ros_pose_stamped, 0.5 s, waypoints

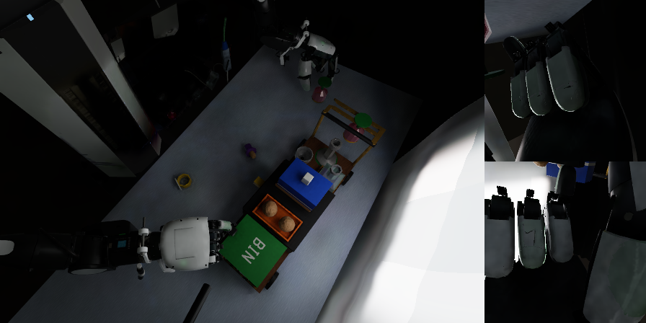R 463 -68 127, -19 77 -60, -81 -47 -35, 45, tips 39 103 69, 40 33 75, 23 74 8, 39 72 -5, 53 72 -17. L 400 502 52, 75 -44 -50, 50 86 -1, 60, tips 28 -115 74, 29 -29 78, 20 -74 9, 32 -73 -5, 47 -73 -20. Camera 578 -108 717, -26 32 -91, 77 63 0
right_pose: {position: {x: 0.4633, y: -0.0681, z: 0.1274}, orientation: {x: -0.811, y: 0.381, z: 0.278, w: 0.347}}
right_gripper: {position: 0.0449}
right_thumb: {thumb_x: 0.0388, thumb_y: 0.1026, thumb_z: 0.0688}
right_index: {index_x: 0.0397, index_y: 0.0332, index_z: 0.0749}
right_middle: {middle_x: 0.0234, middle_y: 0.0737, middle_z: 0.0083}
right_ring: {ring_x: 0.0387, ring_y: 0.0718, ring_z: -0.0049}
right_little: {little_x: 0.0527, little_y: 0.0724, little_z: -0.0167}
left_pose: {position: {x: 0.4005, y: 0.5018, z: 0.0524}, orientation: {x: 0.223, y: 0.838, z: -0.133, w: 0.480}}
left_gripper: {position: 0.0599}
left_thumb: {thumb_x: 0.0275, thumb_y: -0.1147, thumb_z: 0.0742}
left_index: {index_x: 0.0293, index_y: -0.0291, index_z: 0.0779}
left_middle: {middle_x: 0.0195, middle_y: -0.0738, middle_z: 0.0089}
left_ring: {ring_x: 0.0320, ring_y: -0.0728, ring_z: -0.0048}
left_little: {little_x: 0.0473, little_y: -0.0727, little_z: -0.0200}

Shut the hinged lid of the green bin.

right_pose: {position: {x: 0.4657, y: -0.0666, z: 0.1246}, orientation: {x: -0.808, y: 0.377, z: 0.277, w: 0.358}}
right_gripper: {position: 0.0503}
right_thumb: {thumb_x: 0.0388, thumb_y: 0.1019, thumb_z: 0.0687}
right_middle: {middle_x: 0.0233, middle_y: 0.0737, middle_z: 0.0082}
right_ring: {ring_x: 0.0386, ring_y: 0.0718, ring_z: -0.0049}
left_pose: {position: {x: 0.4003, y: 0.5017, z: 0.0522}, orientation: {x: 0.223, y: 0.838, z: -0.133, w: 0.480}}
left_gripper: {position: 0.0663}
left_thumb: {thumb_x: 0.0277, thumb_y: -0.1142, thumb_z: 0.0742}
left_index: {index_x: 0.0293, index_y: -0.0293, index_z: 0.0779}
